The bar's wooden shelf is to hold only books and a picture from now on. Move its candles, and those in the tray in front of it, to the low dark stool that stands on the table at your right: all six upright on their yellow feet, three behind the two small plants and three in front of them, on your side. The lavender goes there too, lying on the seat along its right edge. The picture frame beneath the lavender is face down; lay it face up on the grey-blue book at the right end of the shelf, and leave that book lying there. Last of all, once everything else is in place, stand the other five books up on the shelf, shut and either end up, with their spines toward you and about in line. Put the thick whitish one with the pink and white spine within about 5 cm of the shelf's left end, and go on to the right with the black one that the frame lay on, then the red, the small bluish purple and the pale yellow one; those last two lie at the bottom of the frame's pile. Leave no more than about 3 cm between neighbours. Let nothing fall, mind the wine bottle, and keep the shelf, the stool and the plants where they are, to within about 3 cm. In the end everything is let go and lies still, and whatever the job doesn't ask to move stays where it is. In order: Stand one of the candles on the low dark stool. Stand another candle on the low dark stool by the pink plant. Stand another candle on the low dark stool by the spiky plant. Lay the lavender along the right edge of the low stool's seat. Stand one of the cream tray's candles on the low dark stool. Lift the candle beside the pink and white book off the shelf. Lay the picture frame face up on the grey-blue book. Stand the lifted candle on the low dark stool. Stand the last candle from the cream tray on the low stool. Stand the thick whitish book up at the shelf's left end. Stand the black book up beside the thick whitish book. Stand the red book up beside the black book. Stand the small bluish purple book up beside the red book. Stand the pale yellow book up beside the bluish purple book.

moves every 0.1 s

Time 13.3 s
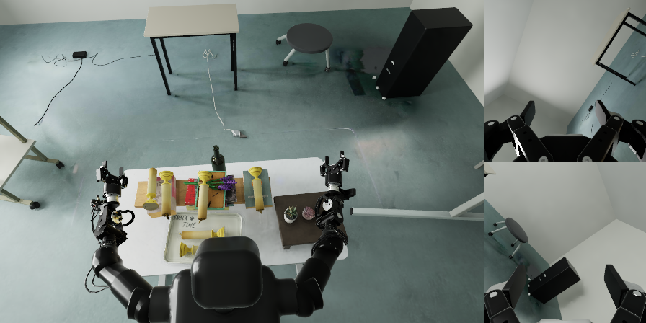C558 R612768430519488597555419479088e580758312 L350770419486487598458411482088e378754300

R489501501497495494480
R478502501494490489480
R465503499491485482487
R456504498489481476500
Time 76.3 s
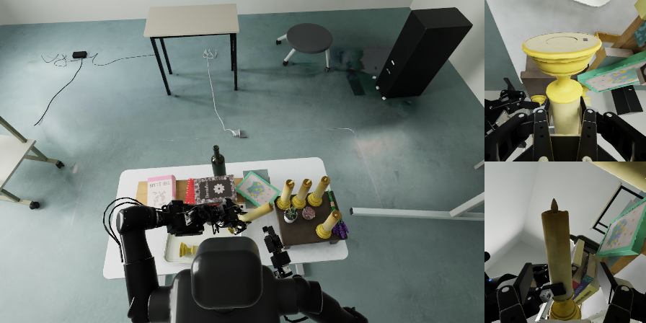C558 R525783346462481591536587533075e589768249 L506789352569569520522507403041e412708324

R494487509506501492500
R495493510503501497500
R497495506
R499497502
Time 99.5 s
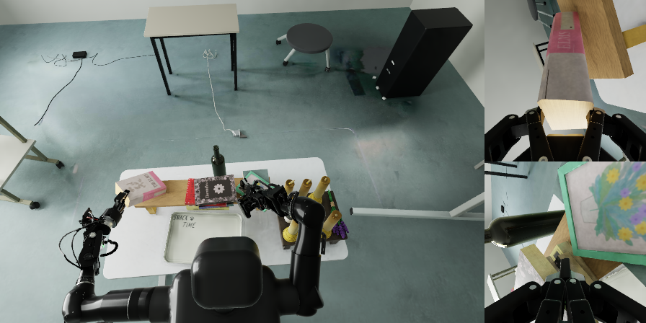C558 R499797395456569557538572442000e551702325 L367789387519541589539413531058e366750268

L492467520488510518490
L496469520489510518490
L498471520490510518490
L503473520491510518490
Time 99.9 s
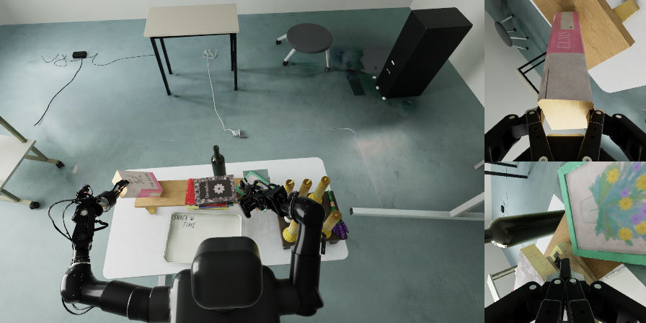C558 R499797395456569557538572442000e551702325 L367780393519562576565434537058e366741282

L507475520492509517490
L512477519492510517490e511478536
L515479517493511518490e513475533
L515481514494511519490
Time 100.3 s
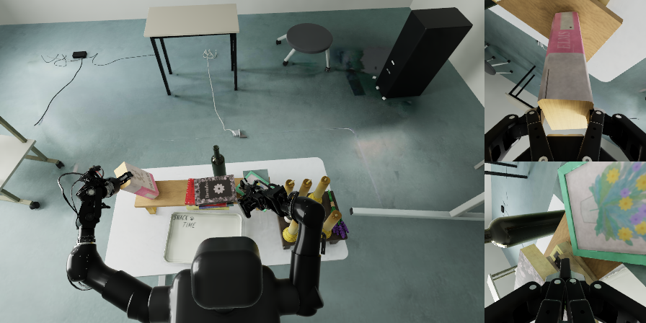C558 R499797395456569557538572442000e551702325 L371774398511576564585460533058e370734296

L516484512495511518490
L518490508495512518490
L517494505496513518490e509477512
L512496500497514517490e503472502
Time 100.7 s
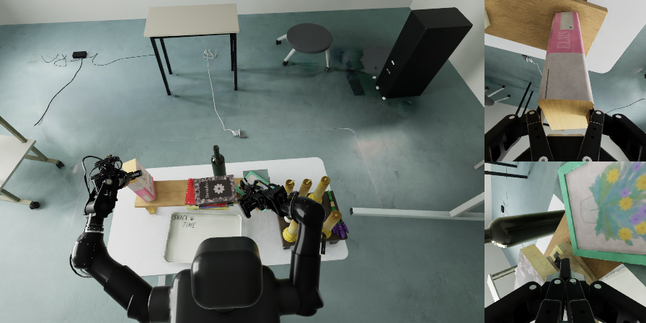C558 R499797395456569557538572442000e551702325 L378773400502583556597486517058e374727303

L506492497499513515490
L498492495501511510490
L495496493501510506490
L491497494500505504490
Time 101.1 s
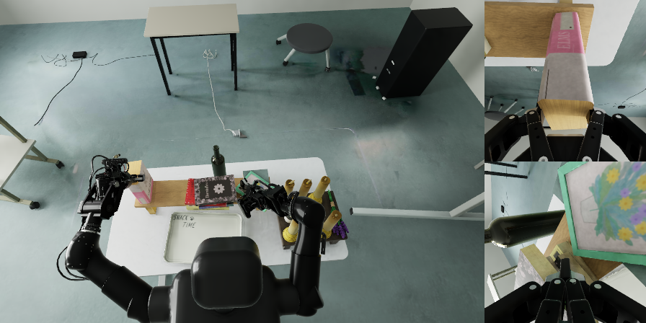C558 R499797395456569557538572442000e551702325 L380772397502584555600498500058e373721300

L491496497500502502490
L494496500
L494496501
L494498501
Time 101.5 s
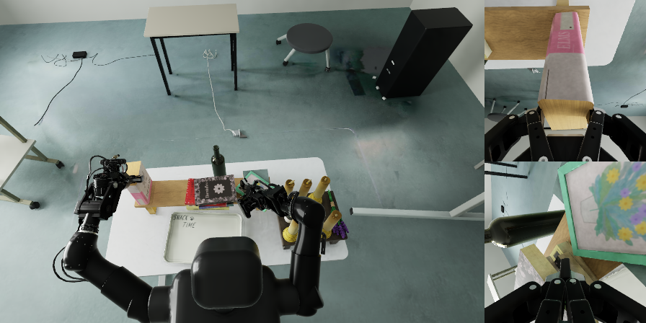C558 R499797395456569557538572442000e551702325 L379771396503584555600498497058e373719300

L494499501
L495499501
L496499501
L498499501
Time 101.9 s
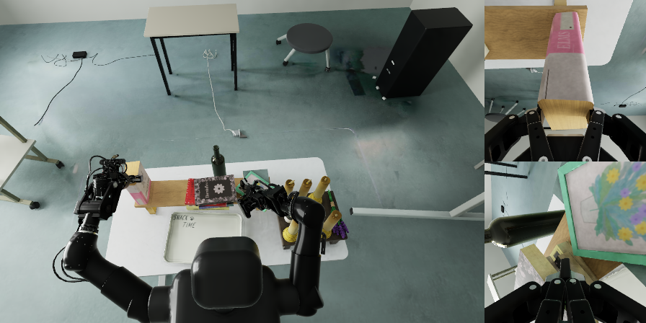C558 R499797395456569557538572442000e551702325 L378771396502584555600499498058e373719299

hold
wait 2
R490500499 L499503500
R481499499 L499507500
R474499498 L499509499
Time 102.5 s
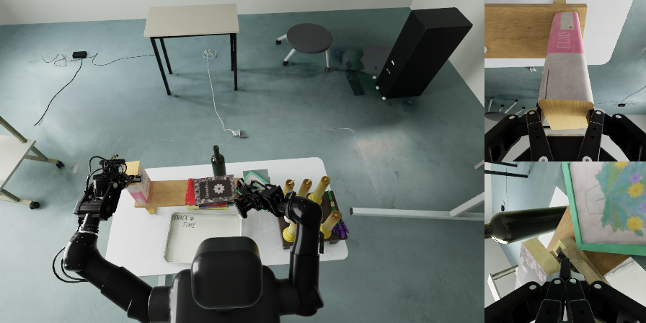C558 R494796394456569557538572442000e548702326 L378772397502583556600499499058e373719299

R474500498 L500508498
R472501497500498500500 L500504499500500500514e501491498
R473500497 L500503499500500500514e501488498
R473500497 L500497500501500501510
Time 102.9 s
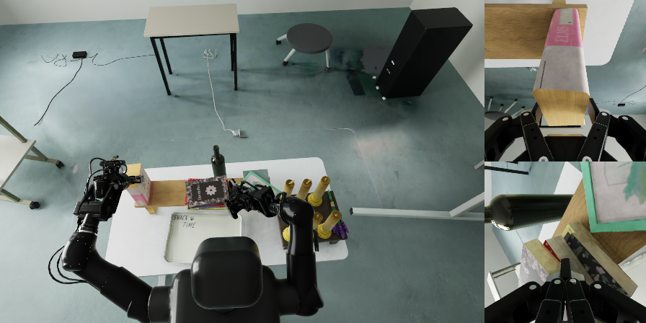C558 R484796393456569557538572442000e542704327 L377773397501582557600499499069e373717299

R473501497 L501501498
R473500497e491510504 L500505497
R473500497e493511504 L499505497
R479502498499499501500 L500505497e502492501
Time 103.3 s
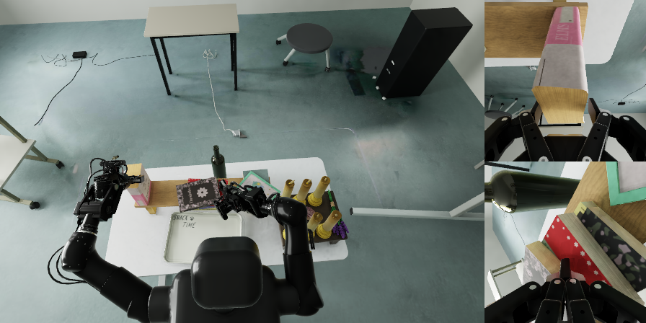C558 R474796393455569557539572443000e538707328 L378774397501583556600499499070e373716299

R485502498 L499504498e503491501
R492502498 L501497501
R496501498
L500502499
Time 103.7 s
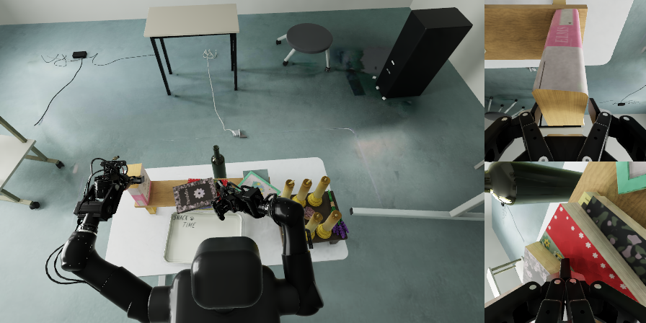C558 R471796392455569556539572443000e536708328 L378773397501583556600499499070e373715299

hold
hold
hold
hold
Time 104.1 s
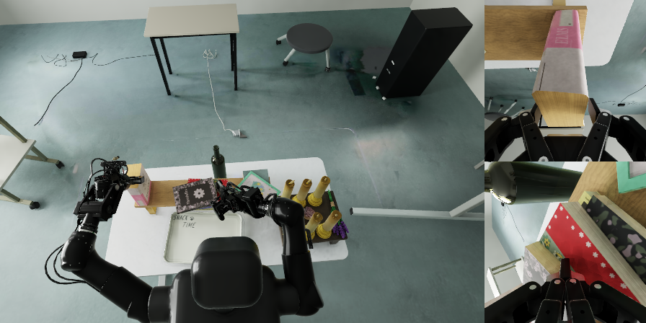C558 R471796392455569556539572443000e536707328 L378774396501583556600499499070e373714298

hold
hold
R507490496 L500490493
R515479491 L499479486
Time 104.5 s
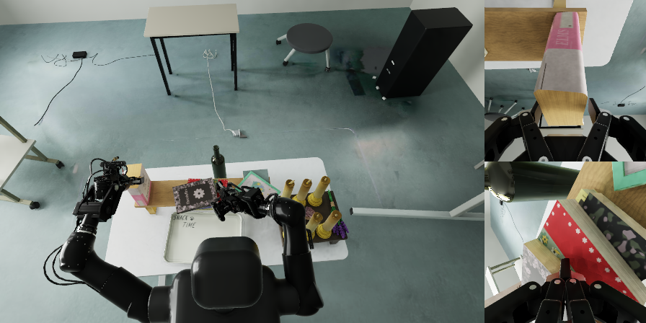C558 R472795390454570555540572442000e539706327 L378772394501583556600499499070e372713297

R535483495496503505500 L500470482501500499500
R552493498491506511500 L501468480502500498500
R556515502488509514500e555513499 L517471481509504487468
R549531504487510515500 L531473483515507476468e484499456
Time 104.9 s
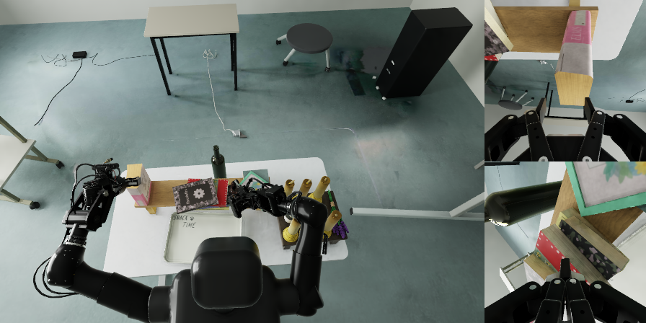C558 R488795388447569549524568431000e554705326 L384760388515577562599486494051e368711286

R532539503488509512500 L532485482515505468479e486503456
R518537505492508508500 L532490484515503465495
R505526504495504505500 L530507486510500464500
R500518504497503502500 L528521489506499463500
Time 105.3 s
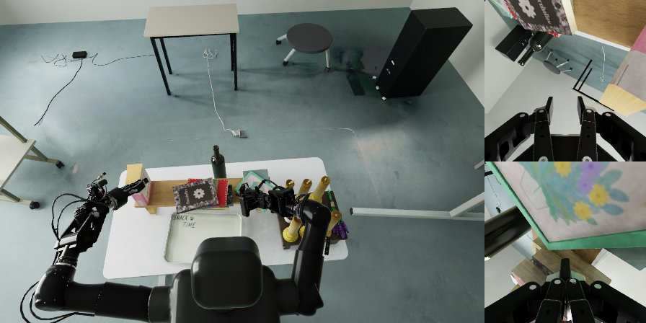C558 R493808390444568546511562422000e560716328 L400755383550543575579441482039e365713274

R499508504 L527535491502496463500
R500503501 L527546491498494463500
L527552485495493466500
L525554480493493468500
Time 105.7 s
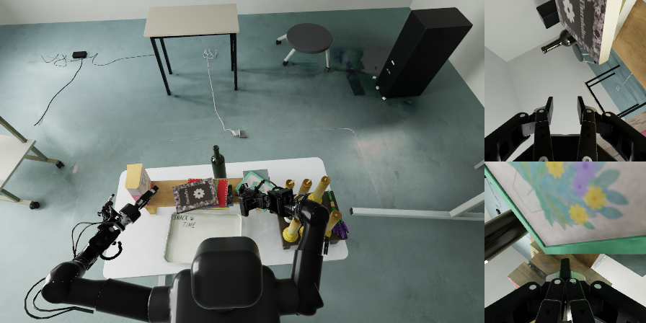C558 R493809390444569546510561422000e559717329 L409769380556513582540409486039e364721279

L522548474493494475500
L519543471494494480500
L515543462494494482500
L514546455493493483500
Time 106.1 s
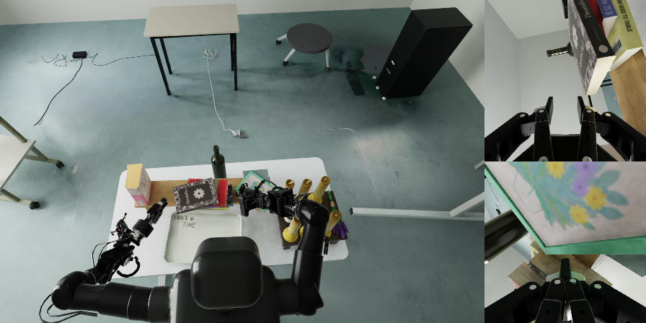C558 R493809390444569546510561422000e559717329 L416781371553500585516402491039e364737274

L513542454493494485500e506550453
L512536458495495488500e511543454
L507524471496496492500
L505515481497497494500
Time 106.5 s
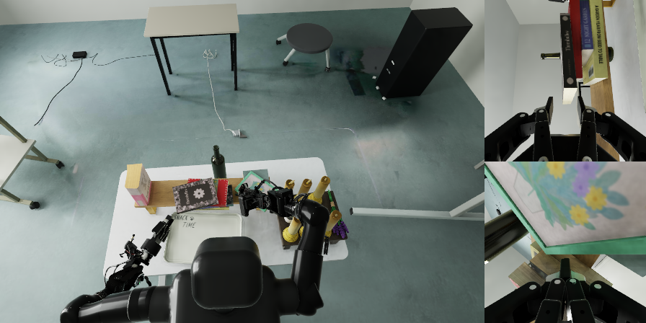C558 R493809390444569547510561422000e559717329 L421792357548498588503400496039e367751260

L502503492e505510487
L501502497e504506492
hold
hold
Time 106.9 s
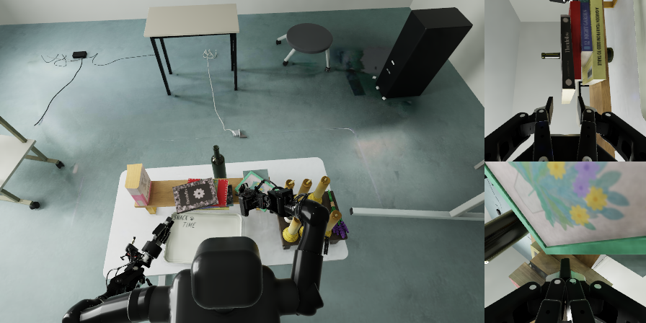C558 R493809390444569547510561422000e559717329 L421793356547497588501400497039e368754258

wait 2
L505500508
L509500517
L511497522502501500500
L511497522e511522503
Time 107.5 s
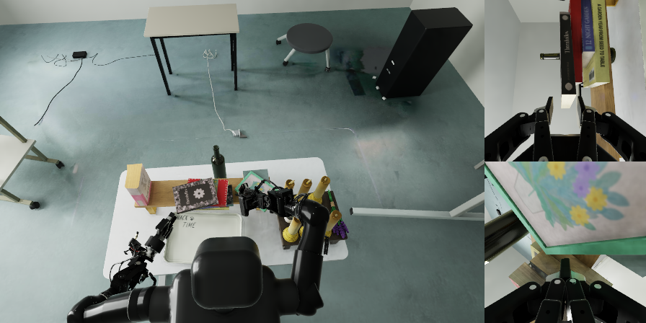C558 R493809390444569547510561422000e559717329 L424793362548497588502400496039e369758260

L512499520e513523501
L511500518
L510499515
L506497512
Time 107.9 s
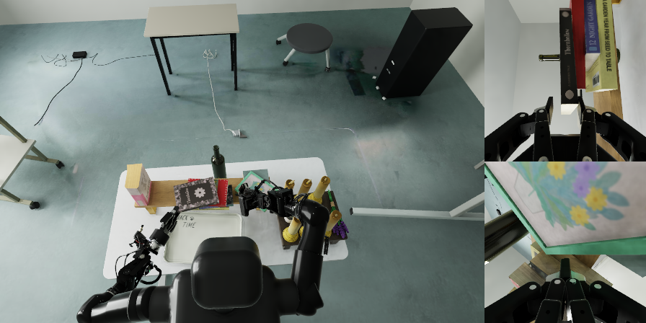C558 R493809390444569547510561422000e559717329 L428793369547497588501400496039e373764262

L503499506500500499462
L502500502500500500462e505507495
L501499500500500500476e505506494
L501500499500500499477
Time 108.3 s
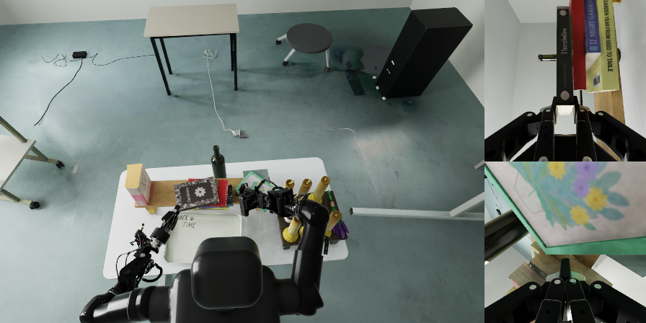C558 R493809390444569547510561422000e559717329 L428793370547497588501400496025e374766262

L501499500500500499477
L501499500500500499477
hold
hold
L500502500500500500519
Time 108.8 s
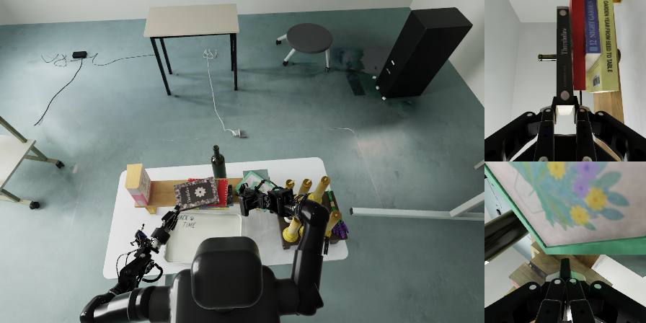C558 R493809390444569547510561422000e559717329 L428793370547497588501400496025e375766261

L500506500500500500519
L499505500500500500516
L500503500
L501502504
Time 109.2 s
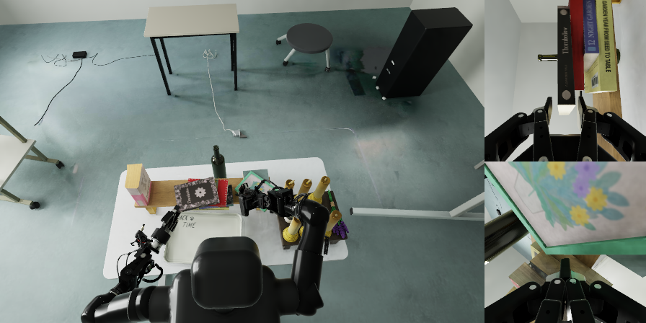C558 R493809390444569547510561422000e559717329 L428794370547496588501400496042e375767262

L501502508
L501502508e507508501
L501501507e507509499
L500500503499499500460
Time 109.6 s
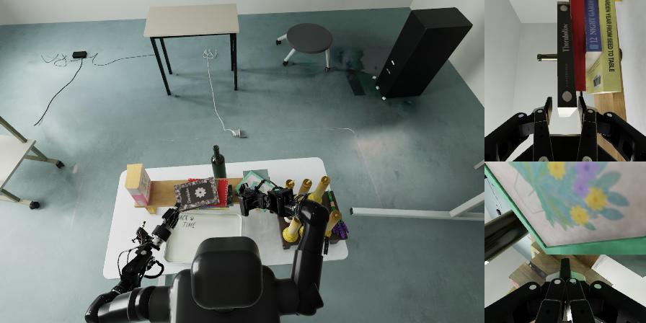C558 R493809390444569547510561422000e559717329 L429794373548497588501400496035e377770263

L500499501499499500460
L499498500500499500472
L498497500500499500476
L498497500500499500476
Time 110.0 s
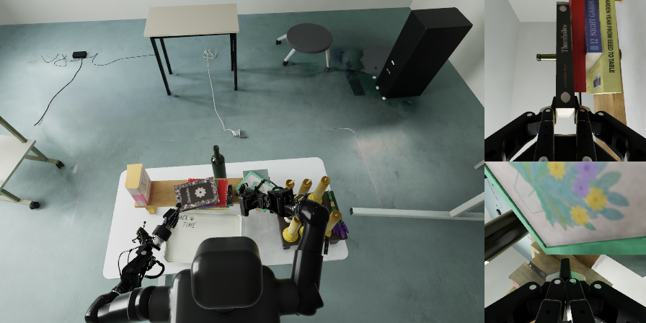C558 R493809390444569547510561422000e559717329 L429794373547498588501400497025e377770262

L498498501500500500476
L498499501
L498499501
L499499501
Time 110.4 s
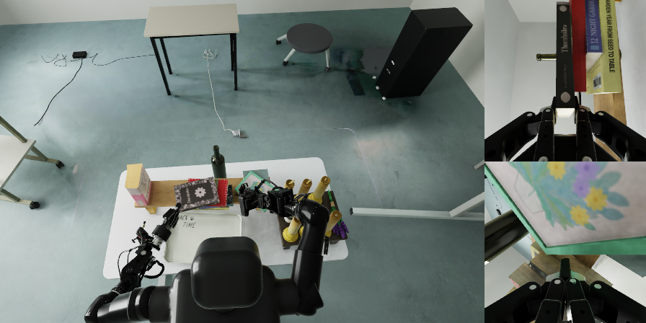C558 R493809390444569547510561422000e559717329 L429794373547498588501400497025e376769262

L499499501
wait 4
L500488500
L500477500
L500467507497503500490
L499465514493506500490
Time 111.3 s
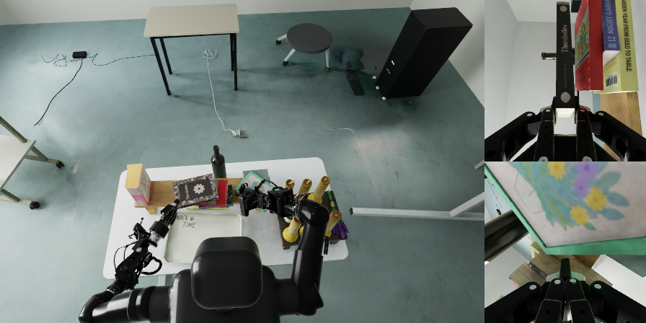C558 R493809390444569547510561422000e559717329 L428785375549501587499400502025e373764264

L492454524493506509490
L486449530494506517490
L482449530498504523490
L480456529500503526490
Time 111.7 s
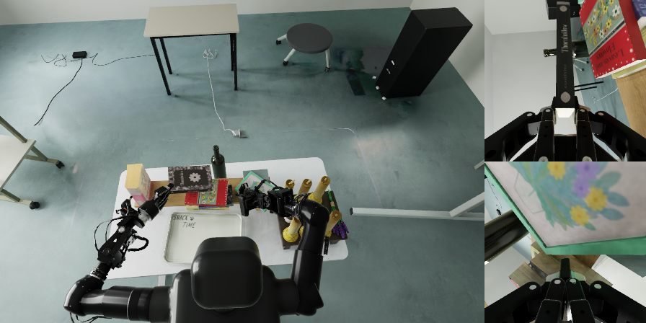C558 R493809390444569547510561422000e559717329 L422768386552522583524404511025e366749274

L480464526502502526490
L481466525504501526490
L483472522504501526490
L484473521504501526490
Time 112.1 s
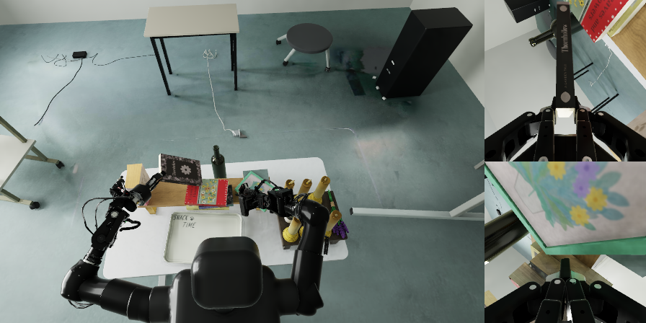C558 R493809390444569547510561422000e559717329 L414758395541539582560420508025e366740284

L486477518504501525490e503477520
L488479516504502525490e504476518
L486483512503503526490
L486486511503502525490
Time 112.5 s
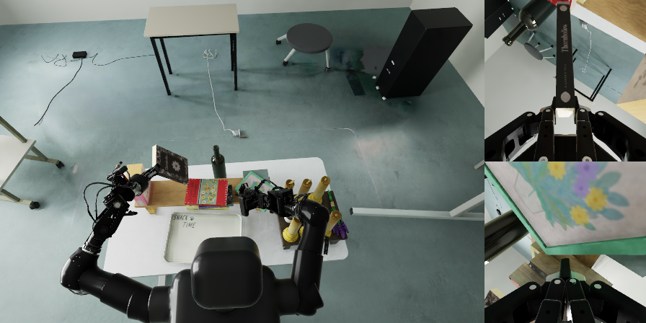C558 R493809390444569547510561422000e559717329 L408753400527550582585448504025e367732291

L487498505500503525490
L486505500498504525490e503481506
L482513496497503523490e500480500
L478514493496503522490
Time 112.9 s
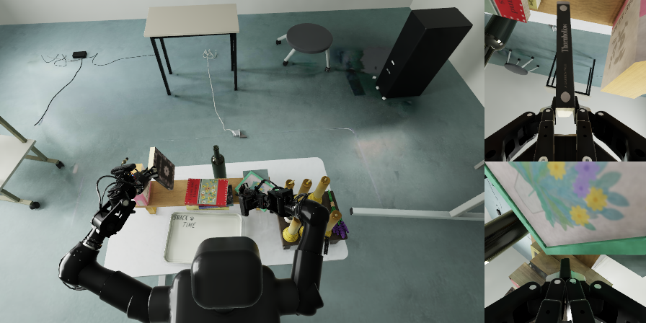C558 R493809390444569547510561422000e559717329 L402758399512561579598481500025e368727293

L480517491495502517490
L482520490495501514490
L486516492497501510490
L489512494498500507490e499490496
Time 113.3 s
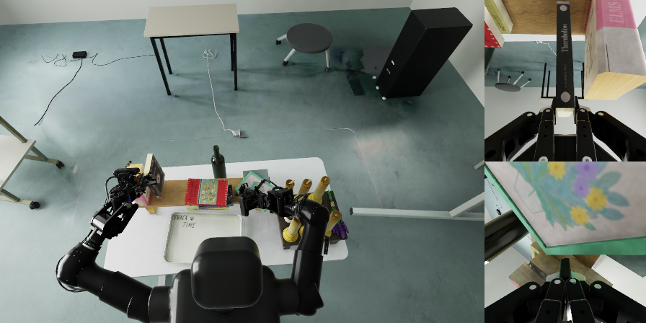C558 R493809390444569547510561422000e559717329 L396765396503567574600498498025e368725292

L494506497499500503490e500490498
L496497500
L497496502
L497499501
